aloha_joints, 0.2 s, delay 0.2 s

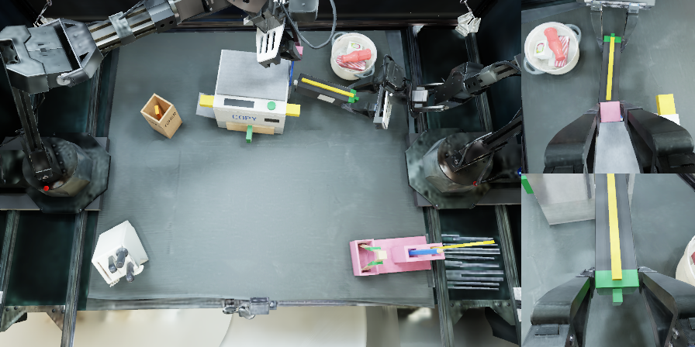R joints -67 2 74 122 57 -168, 178 -226 62, 23 87 -43, 97 -25 0, 36. L joints 28 26 -22 -25 55 42, 212 -88 212, -8 -64 -76, -99 12 0, 18. Camera -236 -4 906, 25 0 -97, -1 -100 0
[0.489, 0.448, -0.392, -0.439, 0.951, 0.739, 0.30, -1.173, 0.043, 1.299, 2.137, 0.998, -2.927, 0.61]

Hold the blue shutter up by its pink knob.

[0.489, 0.448, -0.392, -0.439, 0.951, 0.739, 0.00, -1.106, 0.054, 1.275, 2.201, 0.978, -2.923, 0.00]
